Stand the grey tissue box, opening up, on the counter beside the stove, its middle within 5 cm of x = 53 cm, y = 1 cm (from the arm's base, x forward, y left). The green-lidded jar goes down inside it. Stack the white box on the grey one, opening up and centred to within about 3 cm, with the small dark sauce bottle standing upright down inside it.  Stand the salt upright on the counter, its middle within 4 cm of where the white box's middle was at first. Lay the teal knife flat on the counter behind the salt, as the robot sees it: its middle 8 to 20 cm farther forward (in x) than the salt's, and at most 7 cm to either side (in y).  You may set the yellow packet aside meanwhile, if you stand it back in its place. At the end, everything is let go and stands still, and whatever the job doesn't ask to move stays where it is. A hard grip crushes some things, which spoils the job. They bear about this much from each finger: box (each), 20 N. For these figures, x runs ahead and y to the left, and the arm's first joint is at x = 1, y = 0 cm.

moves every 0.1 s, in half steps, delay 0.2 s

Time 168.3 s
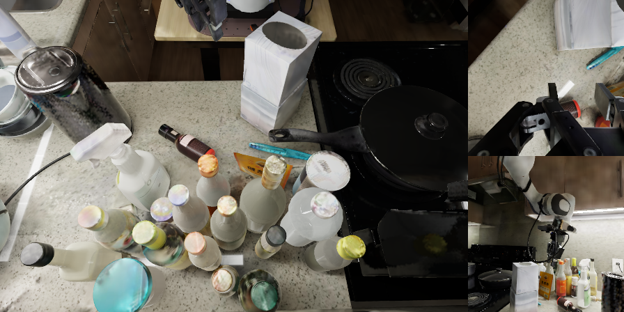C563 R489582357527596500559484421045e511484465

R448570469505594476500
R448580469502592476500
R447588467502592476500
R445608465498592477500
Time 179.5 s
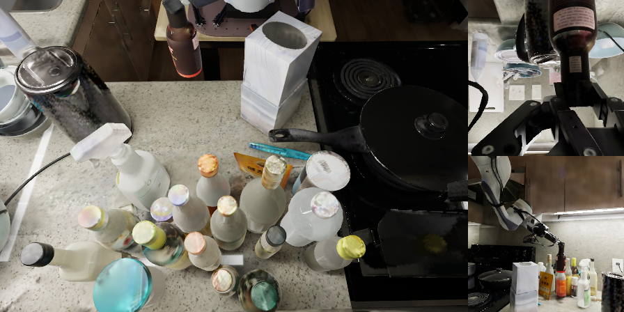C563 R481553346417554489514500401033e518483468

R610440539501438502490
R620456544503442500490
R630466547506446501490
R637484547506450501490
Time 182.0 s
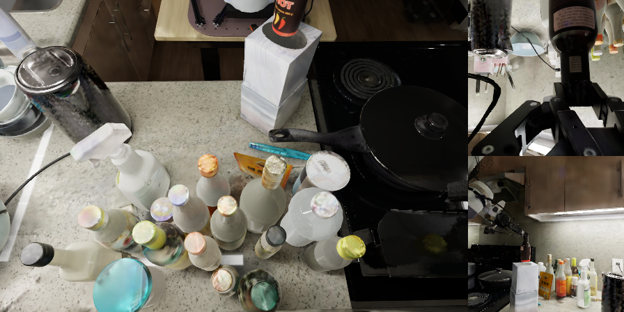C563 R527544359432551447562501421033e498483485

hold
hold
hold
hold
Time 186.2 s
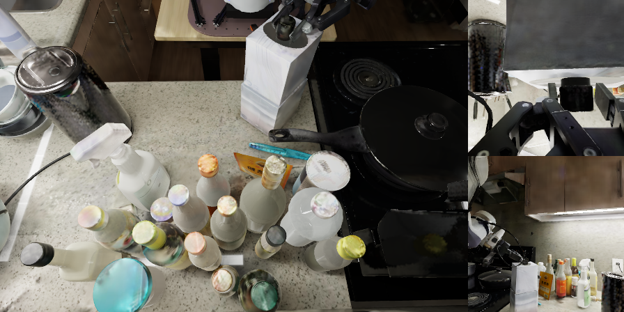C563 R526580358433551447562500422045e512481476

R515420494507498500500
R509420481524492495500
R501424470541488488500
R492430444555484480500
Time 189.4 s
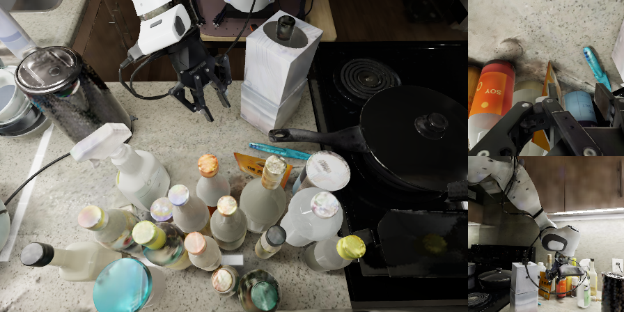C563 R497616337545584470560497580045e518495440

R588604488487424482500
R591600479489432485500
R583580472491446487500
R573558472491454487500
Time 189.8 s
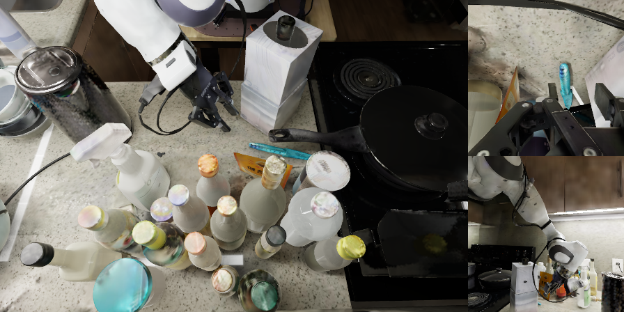C563 R505631339557581483532497595045e517503431

R554526476491468487500
R538500480492478489500
R527482486492486489500
R523474488493490490500
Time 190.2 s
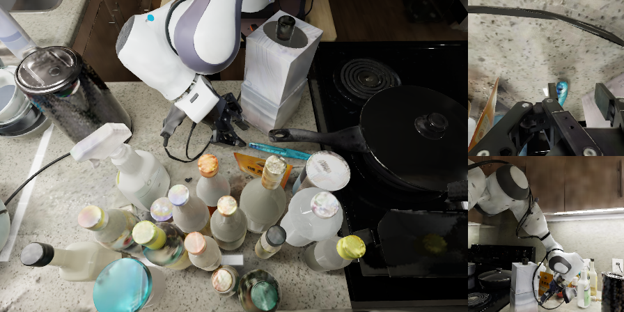C563 R511641337560580492517497598045e517512423

R526472491495490489500
R528474495495490489500
R524480495494492492500
R516486498496496495500
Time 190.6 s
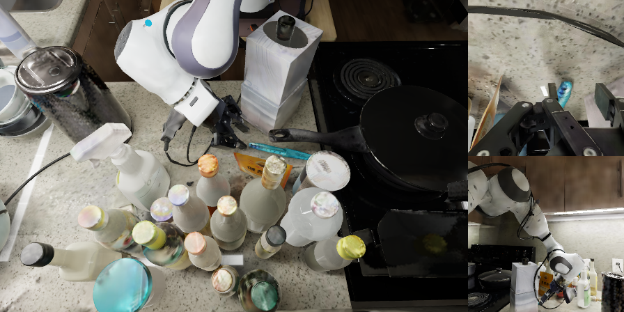C563 R512640336562578492514498599045e517513422

R510490500
R506492501
R501494502
R500494503
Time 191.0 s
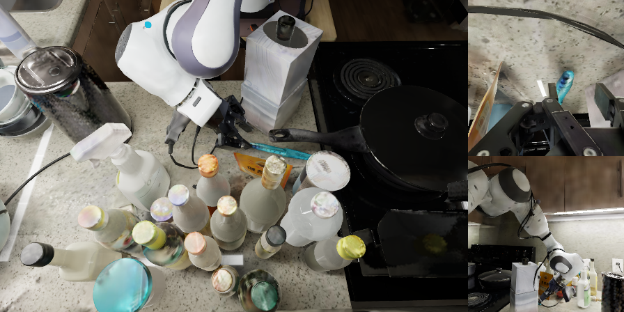C563 R514639335564577493512500599045e516513422

R500496503
R501498504
R502500503
R504502505
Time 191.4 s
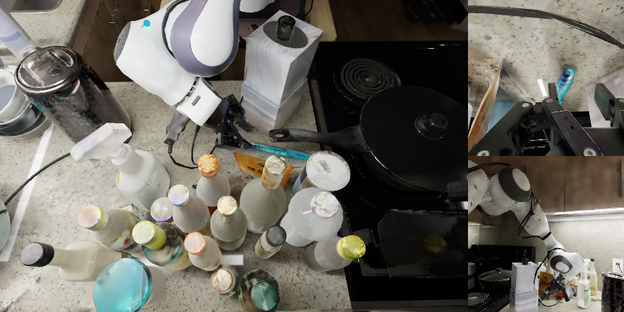C563 R514638335564577492512500599045e516512422

R504502505
hold
hold
hold
hold
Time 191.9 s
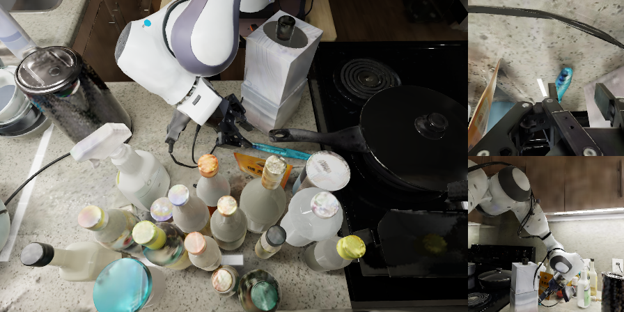C563 R514638335564576492512499599045e516512422

hold
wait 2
R508510494499500498489
R519520492499500496489
R525528490499500496491
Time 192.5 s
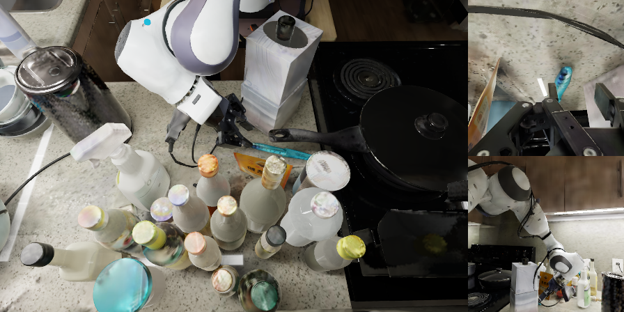C563 R515638335565576492513500599039e516512422

R523536488
R519542486
R516546484
R507538485
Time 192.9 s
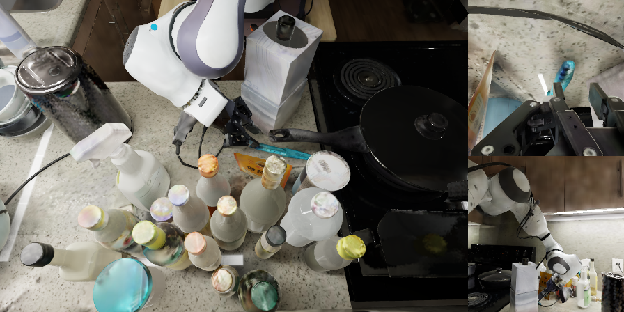C563 R519640335567574492513499599034e517513422

R499530486
R494522485
R493516483
R493516483
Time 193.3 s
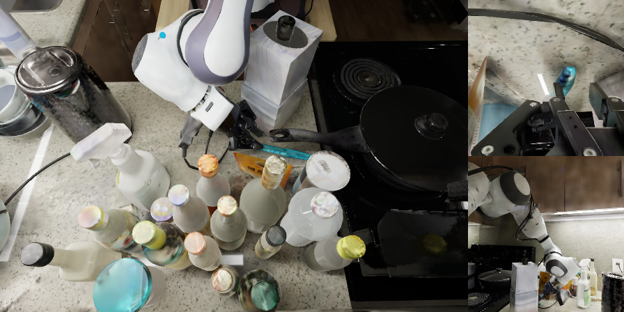C563 R521642335567574492513499599034e517514421

R494516485
R495514489
R495510494
R496504498
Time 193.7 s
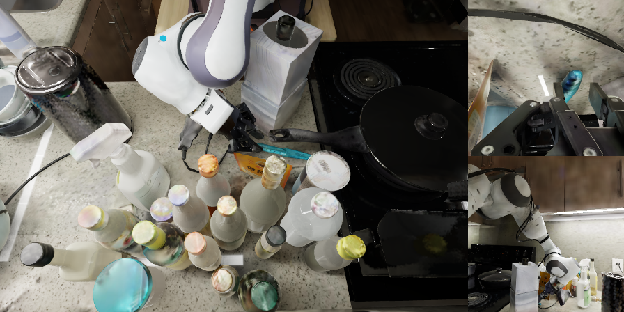C563 R521644333566575492513500599034e517516420

hold
R498494501
R500494503
R502494503
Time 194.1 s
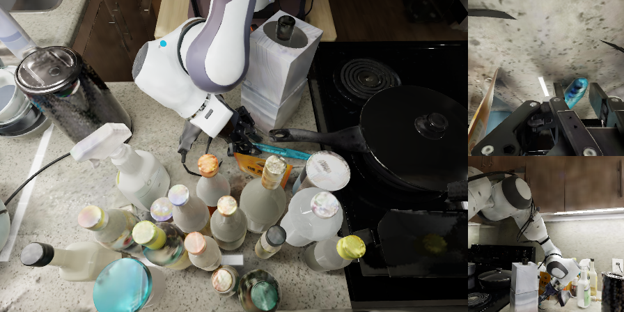C563 R520645333566575492513500599034e517517419

R502496503
R502496503
R502496503
R502496503
R502496503
R502496503
R502496503
R502496503
R502496503
R502496503
R502496503
R501496504
R501498504
R501500504
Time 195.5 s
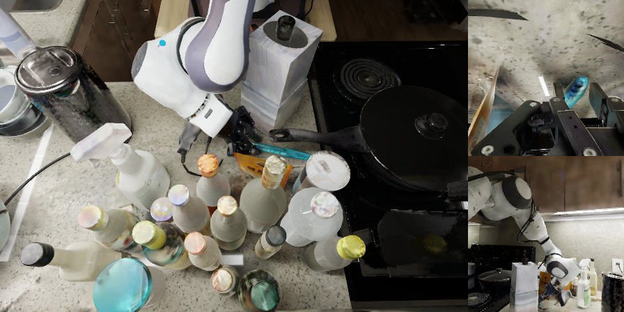C563 R520644332566575492513500599034e517517419

R501500504
hold
hold
hold
hold
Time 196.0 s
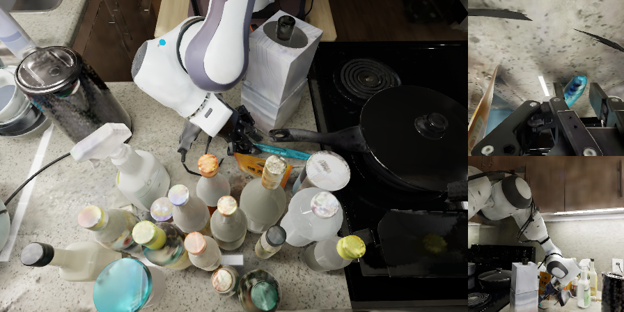C563 R520644333566575492513500599034e517516419

hold
R500500500499500498466
R500502500499500498466
R500502500499500498468
R499500498499500498477
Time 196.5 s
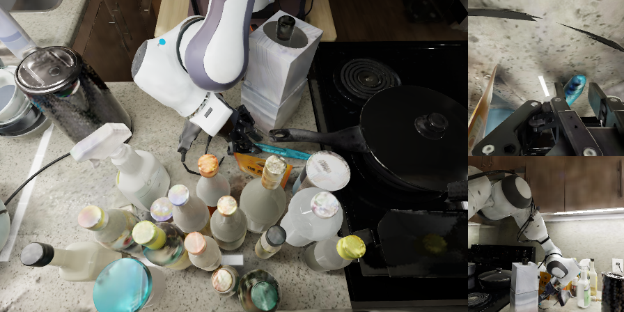C563 R521644333566575492513500599021e517516419

R499502498500500500482
R499500498500500500482
R499500498500500500482
hold
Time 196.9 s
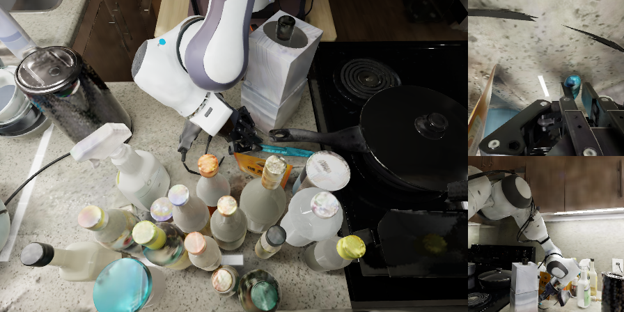C563 R521644333566574492513500599018e517516420

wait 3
R478478501500506497490
R457456506500510497490
R427436511499526496490
R404424517501542494490
R386428543500556497490
R375438563502562499490
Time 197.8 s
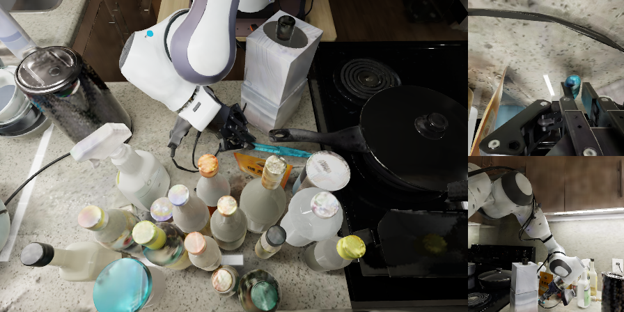C563 R512639333566574485521501598018e514512423

R371454581501568502490
R369466589500570500490
R379480575502568499490
R385490556502564499490
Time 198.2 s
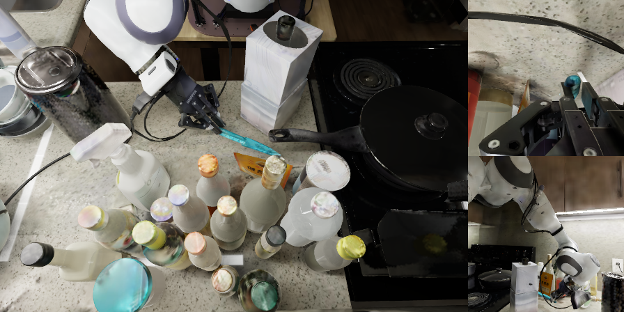C563 R488632343557573462554502584018e508503431

R400506515503566500490
R414518480506568501490
R439534460507566500490
R458546452510560500490
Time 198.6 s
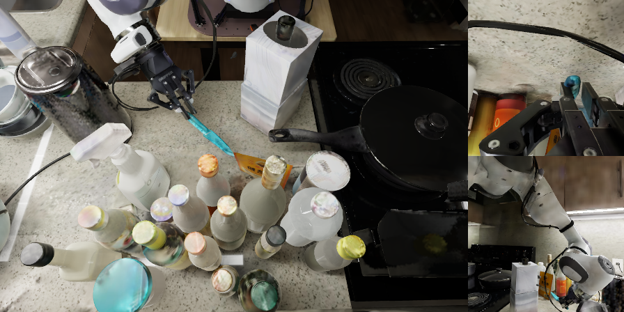C563 R472632346542572445578502562018e506500435

R474556457510548500490
R483558463510536500490
R486552471508524501490
R485544476507516503490
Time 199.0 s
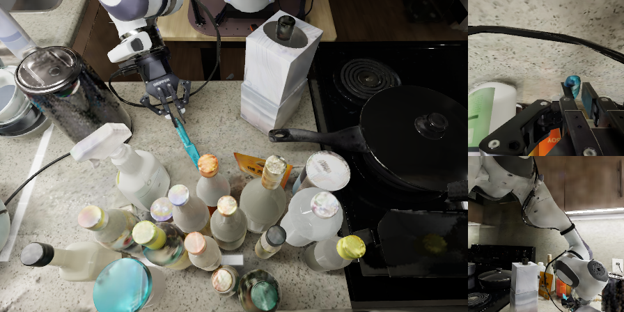C563 R469637343531572438589500545018e507502433

R486538481507510503490
R486532483505506504490
R487524482504506502490
R487518482504506502490
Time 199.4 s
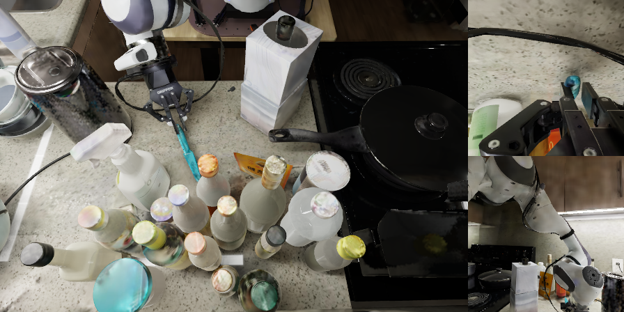C563 R469642342528573438591499541018e507504430

R490514483502504503490
R491510484
R491510484
R491510484
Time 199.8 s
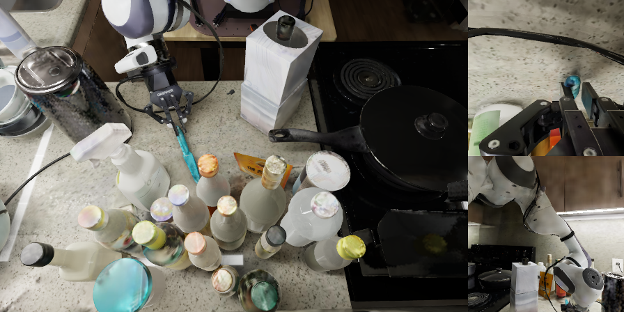C563 R468643342528573438592499540018e507506429

R492510486
R496508491
R496506495
hold
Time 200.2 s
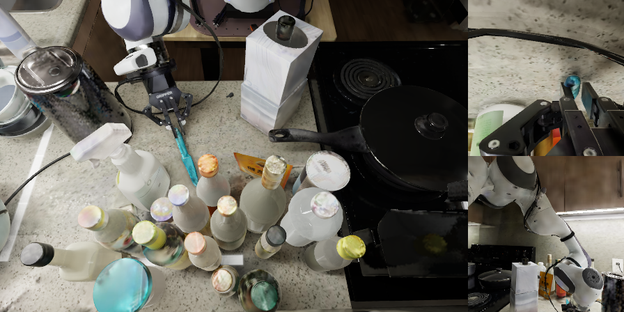C563 R467644340526574438592500540018e507506428

hold
R501502504
R501502504
R501502504
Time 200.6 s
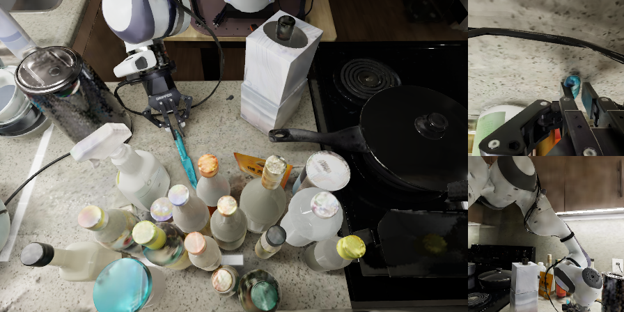C563 R467644339526574438592500539018e507507428

R501502504
R501502504
R501502504
R501502504
R501502504
R501502504
R501502504
R501502504
R501502504
R501502504
R501502504
R501500504502500499540
R501500504502500499540
R501500504502500499540
R500494497500500500540
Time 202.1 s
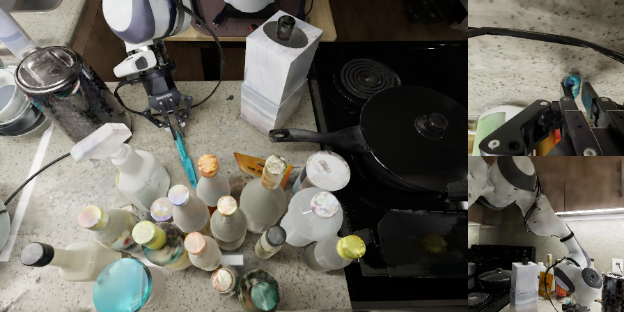C563 R467645340526575439592500538026e508507428

R498462501502500499540
R498430504503502500540
R520390493513510498537
R545358480520518498528
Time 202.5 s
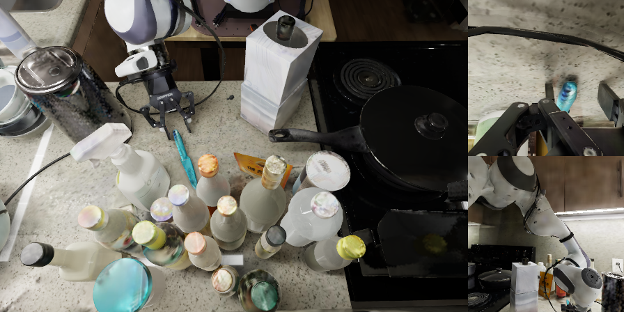C563 R466643341525577441593499537064e509504430

R577344464526522496520
R572374470519518496512
R576388472519518496500
R551424488515514497500
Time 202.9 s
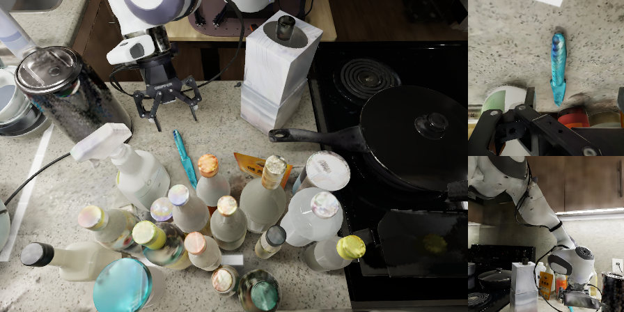C563 R474627336520583449596495529088e514499436

R554424483522516496500
R544438486516514496500
R562422473522516496500
R551432475515514497500
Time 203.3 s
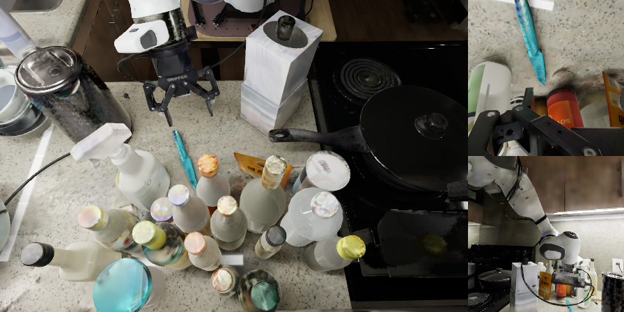C563 R482618333517588457597491521088e519494442

R575422461522518496500
R598418451528522495500
R623426441533528498500
R639436432533530501500
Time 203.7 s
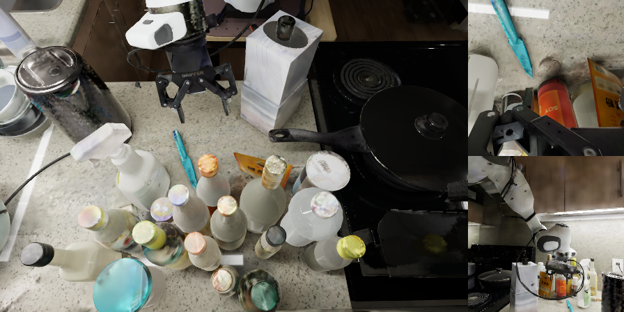C563 R495608327513593467599489509088e524493444

R644462433531532505500
R641484433530534511500
R636500436529534513500
R636506436531534515500
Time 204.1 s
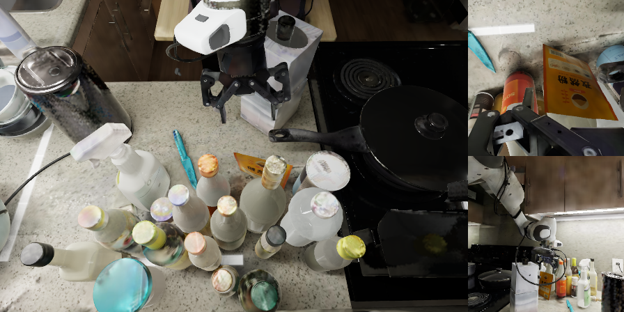C563 R520601319509597479599489492088e532496442

R632510440532532514500
R628514442531532512500
R607522453527528510500
R588530461522524506500
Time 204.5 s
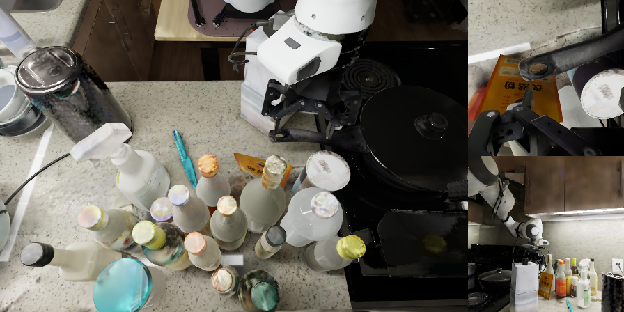C563 R541602314504600491597494476088e541504435

R549524472515516504500
R520512480510508503500
R502500486507504500500
R495492494506504498500
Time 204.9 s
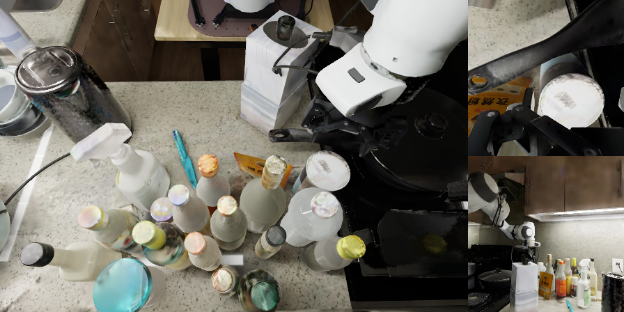C563 R552607310499600498595500467088e547513429

R495490496505502496500
R496490498505502496500
R499494498
hold
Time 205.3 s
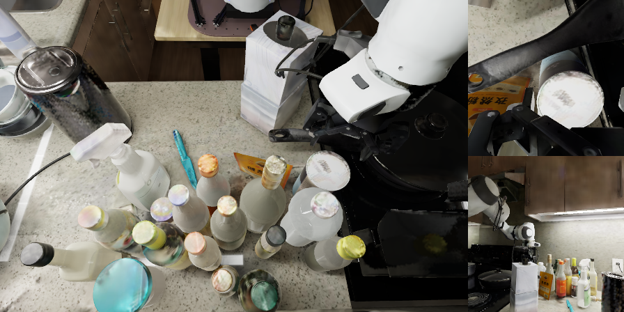C563 R551606309499600499594500466088e547515427

R503502498
R504504499
R503504500
hold
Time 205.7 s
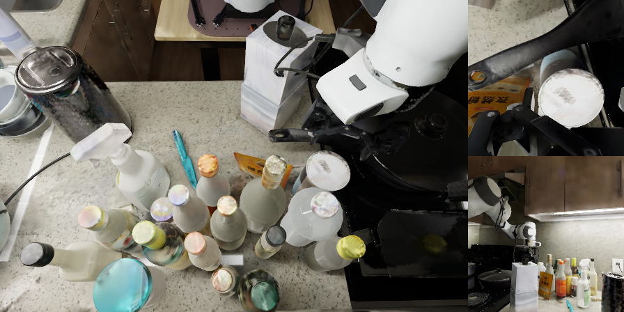C563 R551606309500600500594500466088e546515427

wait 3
R500520500
R501542502
R501564502
R500580500
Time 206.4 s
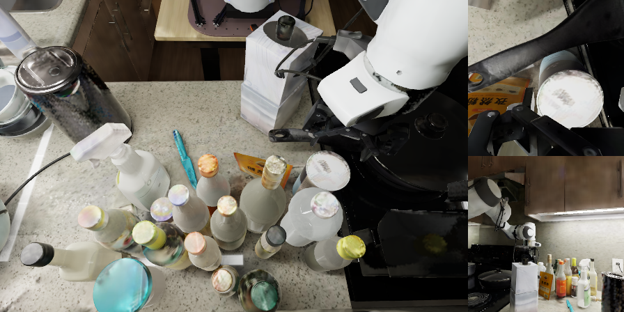C563 R552607309500600501594501466088e546516426

R496576491
R493566483
R490542473
R490524465
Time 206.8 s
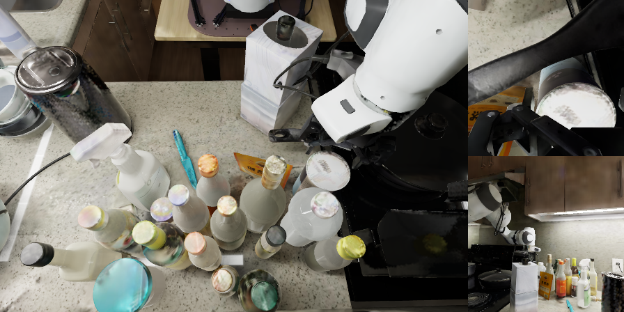C563 R552618309499600502594502466088e547520424

R491510457
R489504454
R490504465
R494506477
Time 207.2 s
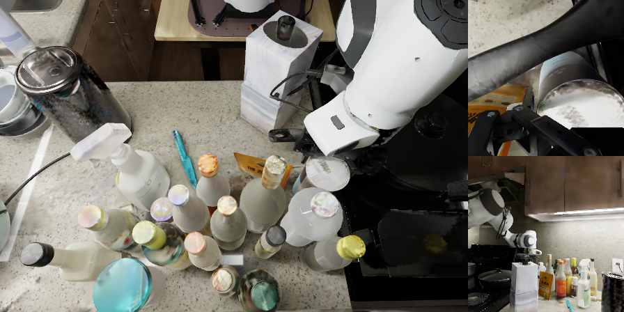C563 R550621305500600501594501465088e546523421

R498506487
R500504493
R500502497
hold
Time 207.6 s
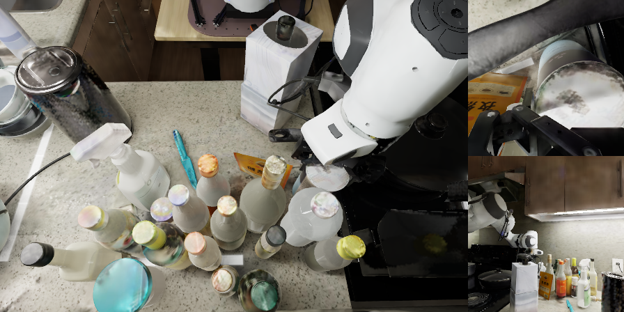C563 R549621302500600500594500465088e545526419

hold
hold
hold
hold
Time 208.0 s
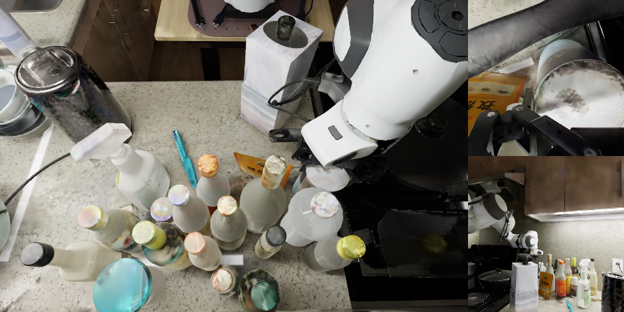C563 R549621302500600500594500465088e545526419

hold
hold
hold
hold
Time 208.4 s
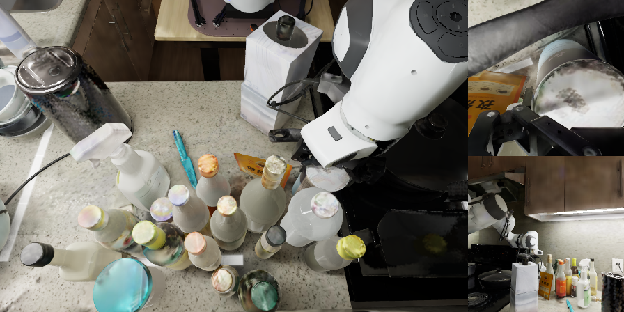C563 R549621302500600500594500466088e545526419

R500500500500500500460
R500500500500500500460
R500500500500500500460
R500500500500500500460
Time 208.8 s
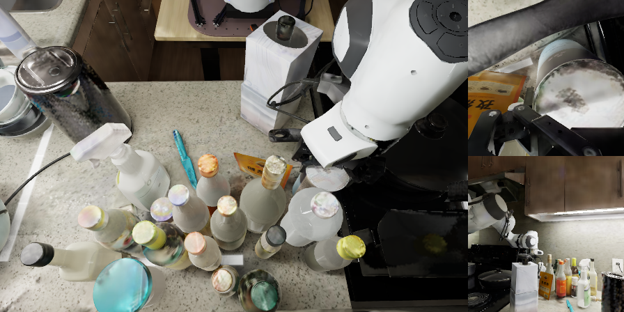C563 R549621302500600500594500466086e545526419

R500500500500500500460
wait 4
R501476502
R501452502
R505426504497500500490
R508404501493500500490
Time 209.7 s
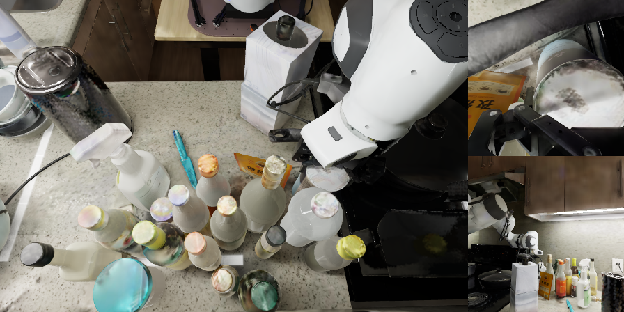C563 R550621302500600501594500467086e545526419

R514388502484500502490
R519380509480502502490
R523382518470502502490
R524390527462504502490
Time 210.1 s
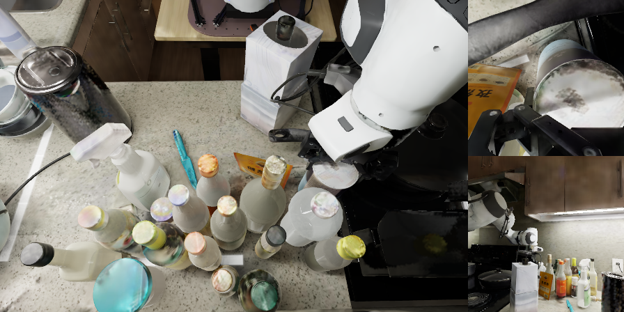C563 R552611300501600496595498468086e545522422

R525396541457506502490
R524398554456506500490
R516402567462506498490
R506406577468506496490
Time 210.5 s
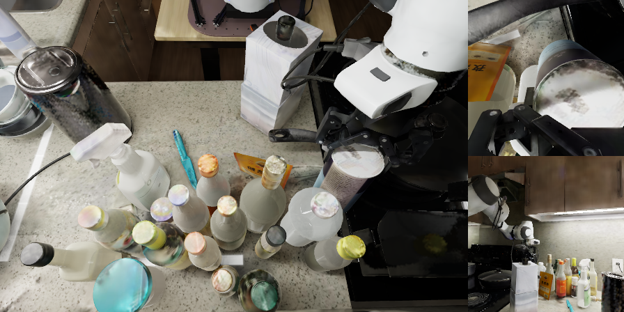C563 R556599299499597477595493469086e547511431

R492410582474504494490
R485412582476504495490
R471414590484504494490
R462416594491504494490
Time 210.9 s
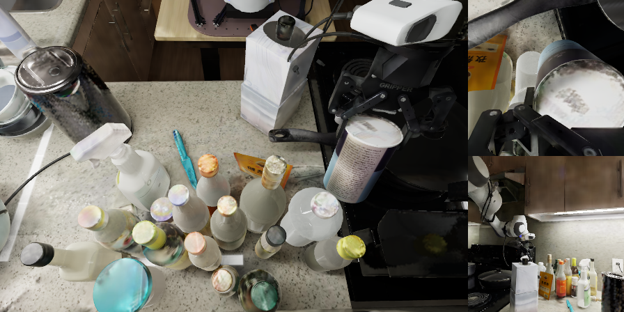C563 R557588306498593464595490470086e546499444

R444422597497502492490
R433428595501502492490
R412442586506502491490
R400454580511500492490
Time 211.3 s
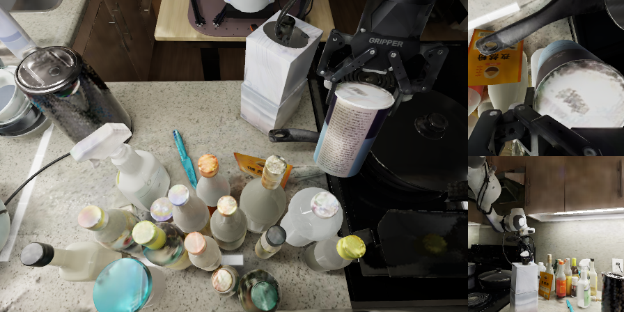C563 R549579316497593463595491469086e538490453

R394466564514500492490
R392476548513498493490
R396482533511496495490
R403486523509496496490
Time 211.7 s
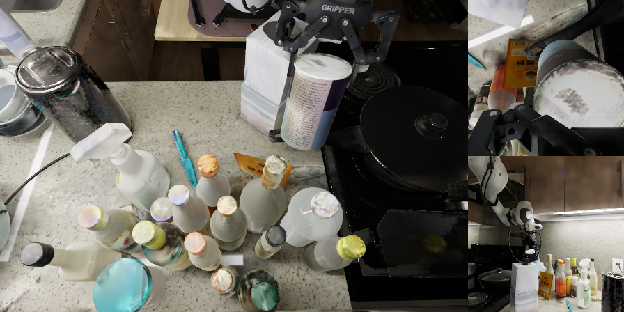C563 R532576324498596471594492466086e528486459

R408492522511496495490
R406494521511496495490
R398502526512496496490
R389514534513498498490
